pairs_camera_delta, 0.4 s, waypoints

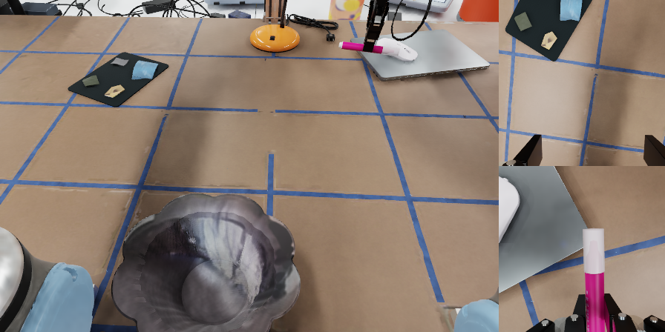R 281 -285 791, 1 68 73, -27 71 -65, 18. L -211 -322 511, -2 70 71, 100 -5 7, 88. Camera 481, -1 -68 -73

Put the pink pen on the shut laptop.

R: position x=+148 y=-56 z=+55 rotation rx=+0.1 ry=+14.4 rz=+15.5 grip=-17
